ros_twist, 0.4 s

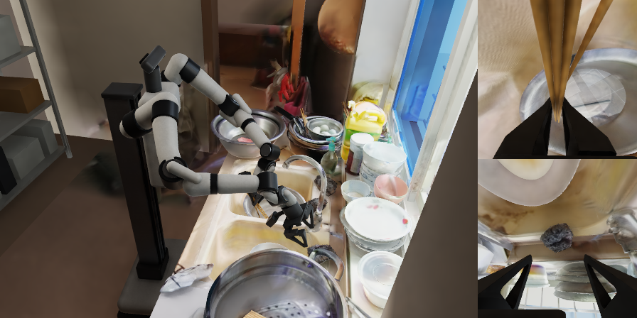R 575 -370 223, 53 -15 -83, 27 96 -1, 90. L 384 -68 84, -10 -1 -99, 70 71 -8, 15. Camera 444 -1289 1143, -9 82 -56, 99 11 0

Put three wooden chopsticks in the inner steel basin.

right_twist: {linear: {x: 0.000, y: 0.000, z: 0.000}, angular: {x: 0.00, y: 0.00, z: 0.00}}
right_gripper: {position: 0.090}
left_twist: {linear: {x: -0.002, y: 0.094, z: 0.232}, angular: {x: -0.08, y: -0.16, z: 0.22}}
left_gripper: {position: 0.000}
